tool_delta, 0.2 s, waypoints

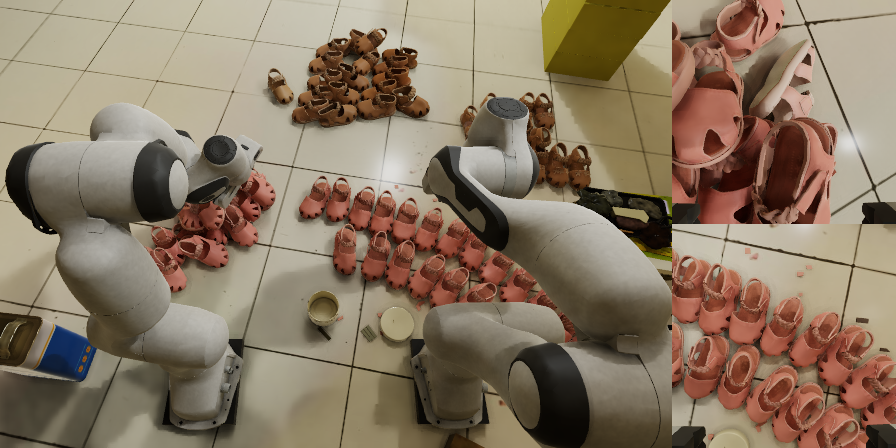R 305 787 505, 1 100 -1, 100 -1 3, 78. L -256 952 664, -5 93 37, 49 -30 82, 78. Camera 1109, 1 88 48, 100 -1 0

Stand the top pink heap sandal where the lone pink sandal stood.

L499507535500500501499
